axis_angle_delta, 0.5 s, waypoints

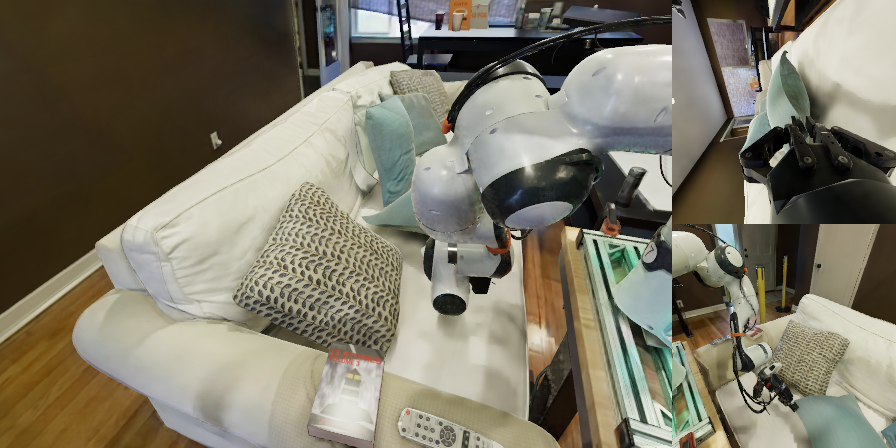R 369 -302 291, 9 -97 -22, 4 23 -97, 22. Camera 336 594 961, 34 -74 -58, -92 -39 -4

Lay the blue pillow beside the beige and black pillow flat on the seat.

position: 0.5 -1.3 -0.4; rotation: -0.81 0.32 0.50 2.2; gripper: 0.0
